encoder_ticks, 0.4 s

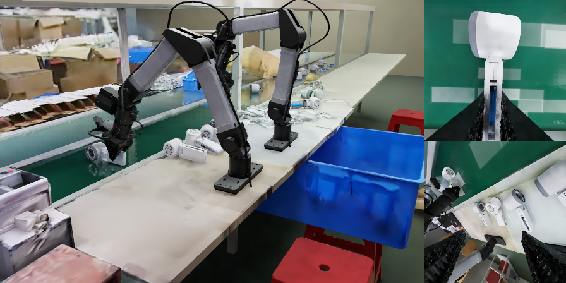R joints 0 82 73 -75 -31 30, 259 -96 186, 10 51 -85, -45 -74 -50, 93. L joints 9 113 69 -22 4 9, 433 239 11, 40 -1 -92, -3 -100 0, 20. Camera -411 1085 460, 46 -83 -33, -87 -49 0
2047,2980,2879,1198,1696,2385,93,2149,3337,2831,1796,2091,2155,20

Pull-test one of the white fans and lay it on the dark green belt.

2047,2979,2878,1198,1696,2385,94,2149,3338,2824,1805,2097,2144,0
